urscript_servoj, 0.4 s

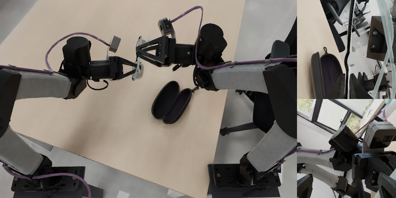R joints 27 100 47 60 -60 66, 305 12 264, 4 100 6, 50 3 -86, 75. L joints -23 98 40 40 56 -44, 314 29 174, 17 -97 -18, -46 -24 85, 4. Camera -77 -2 727, 45 -1 -89, -2 -100 0
servoj([0.4747, 1.7527, 0.8259, 1.0409, -1.0499, 1.1475]) # right
rq_move(41) # right
servoj([-0.3956, 1.7184, 0.6986, 0.6915, 0.9726, -0.7752]) # left
rq_move(243) # left

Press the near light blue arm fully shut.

servoj([0.5082, 1.8078, 0.7935, 1.1067, -1.0122, 1.1266]) # right
rq_move(43) # right
servoj([-0.3956, 1.7184, 0.6986, 0.6909, 0.9761, -0.7751]) # left
rq_move(255) # left
